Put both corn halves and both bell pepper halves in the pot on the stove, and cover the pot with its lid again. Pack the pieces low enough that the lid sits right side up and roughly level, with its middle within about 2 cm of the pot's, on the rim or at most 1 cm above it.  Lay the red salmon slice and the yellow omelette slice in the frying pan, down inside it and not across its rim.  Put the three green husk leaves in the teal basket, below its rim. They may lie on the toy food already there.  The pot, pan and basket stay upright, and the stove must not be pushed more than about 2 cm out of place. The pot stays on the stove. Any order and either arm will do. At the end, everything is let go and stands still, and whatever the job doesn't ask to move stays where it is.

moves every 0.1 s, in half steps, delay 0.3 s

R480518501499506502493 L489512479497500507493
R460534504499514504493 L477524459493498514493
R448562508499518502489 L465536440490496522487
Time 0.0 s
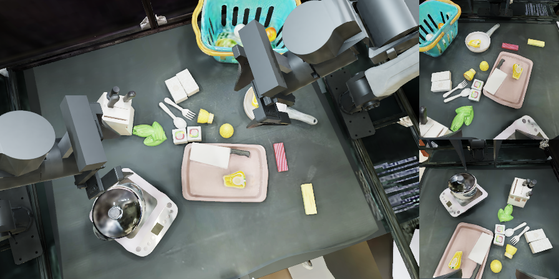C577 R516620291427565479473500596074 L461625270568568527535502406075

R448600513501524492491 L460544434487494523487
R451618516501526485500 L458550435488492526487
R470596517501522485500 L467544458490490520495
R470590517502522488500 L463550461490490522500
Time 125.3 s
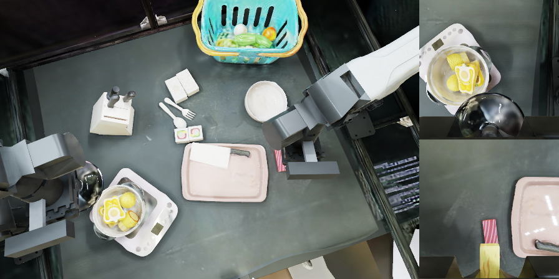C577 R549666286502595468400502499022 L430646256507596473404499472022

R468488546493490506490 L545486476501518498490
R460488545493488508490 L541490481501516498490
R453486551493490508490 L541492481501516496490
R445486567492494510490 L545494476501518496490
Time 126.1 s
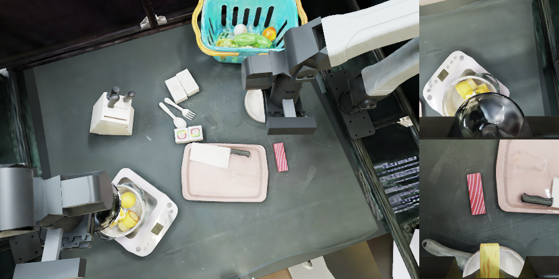C577 R541666307503594467400504500022 L440645246499596472400497493022

R469502525495494507490 L537494492502510494490
R470506519497494509490 L531492497502508494490
R473514516497494509490 L530492499502508494490
R476518508497496509490 L525492503502506494490
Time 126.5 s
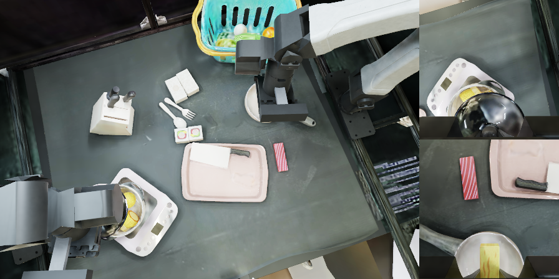C577 R539668313504594467400504498022 L443646243497596472400497499022

R486514503496496505490 L524492505503504493490
R497518501 L522490504503504493490
R500520500 L522490504502504494490
R500518500 L519490505502504494490
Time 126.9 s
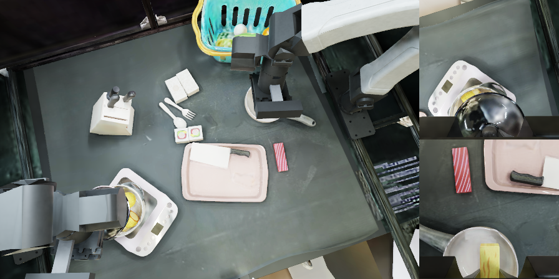C577 R535671315502594467400501496022 L444646242496596472400496501022

R500518500 L516492504
R500518500 L507496503
R500518500 L505498504
R502514501 L503500503
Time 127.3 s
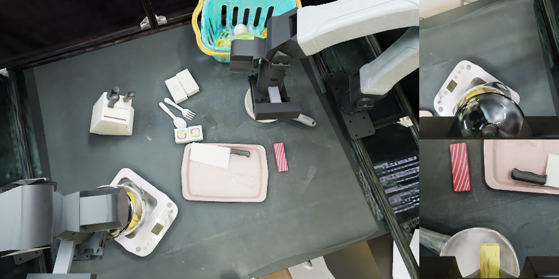C577 R535673316502594467400501496022 L446645242498596472400499502022

R500510500
R500506500
R500504500
hold
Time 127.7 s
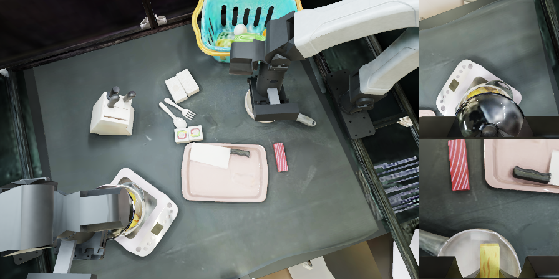C577 R535675316502594467400501495022 L446645243499596473400499503022

hold
hold
hold
hold
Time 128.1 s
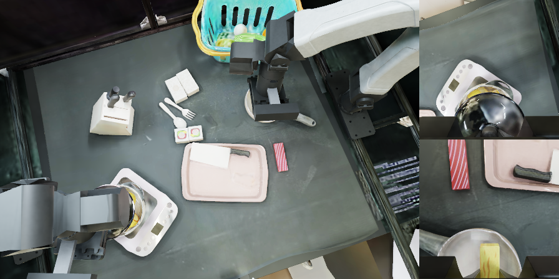C577 R535676316502594466400501496022 L446645243498596473400499503022

hold
hold
hold
R500500500500500500514
